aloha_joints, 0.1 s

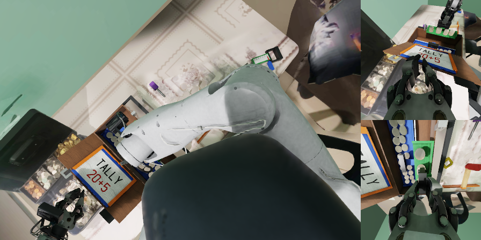R joints 28 -110 -40 -89 81 43 16, 295 119 163, 14 6 -99, 47 -88 1, 18. L joints 68 9 6 -105 43 -1 63, 194 369 188, 70 -62 -34, -66 -75 1, 3. Camera 190 20 1054, 15 -5 -99, -32 -95 0
[1.195, 0.158, 0.110, -1.829, 0.746, -0.014, 1.096, 0.03, 0.484, -1.919, -0.707, -1.554, 1.409, 0.750, 0.286, 0.15]

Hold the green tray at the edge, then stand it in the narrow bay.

[1.201, 0.127, 0.121, -1.785, 0.741, -0.014, 1.118, 0.02, 0.468, -1.907, -0.695, -1.554, 1.395, 0.761, 0.289, 0.00]
